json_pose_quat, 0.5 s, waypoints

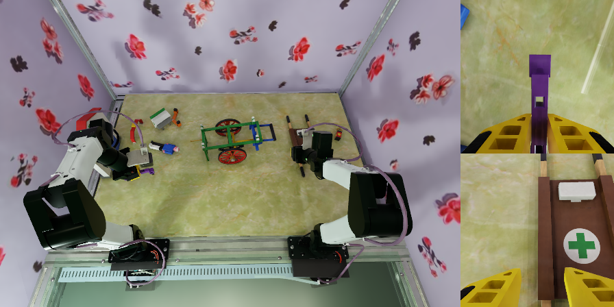R 366 -298 56, 69 7 -72, 9 -100 -1, 36. L 250 328 113, 8 -24 -97, -96 -27 -1, 12. Camera -106 -5 847, 50 -1 -86, -1 -100 0
{"right": {"position": [0.366, -0.298, 0.056], "rotation": [0.022, -0.928, -0.040, -0.371], "gripper": 0.036}, "left": {"position": [0.250, 0.328, 0.113], "rotation": [0.073, 0.791, -0.598, 0.106], "gripper": 0.012}}

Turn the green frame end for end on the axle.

{"right": {"position": [0.372, -0.300, 0.059], "rotation": [0.016, -0.923, -0.037, -0.383], "gripper": 0.038}, "left": {"rotation": [0.072, 0.791, -0.598, 0.106], "gripper": 0.000}}
